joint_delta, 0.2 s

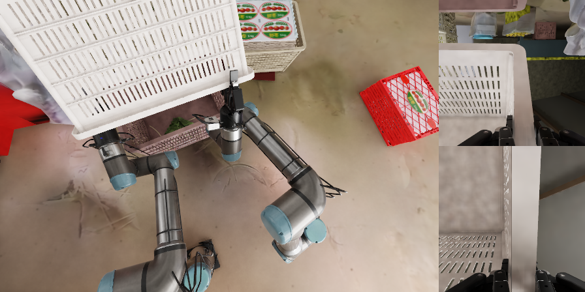R joints 105 -58 71 -250 -108 -281, 630 -69 710, 59 -16 79, -81 -4 59, 29. L joints 83 -68 91 -213 -81 2, 775 380 576, 98 4 20, -4 100 0, 27. Camera 354 81 1186, 19 -9 -98, -35 -94 2

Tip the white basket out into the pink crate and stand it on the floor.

R504477520525492501471 L497474521525504499473
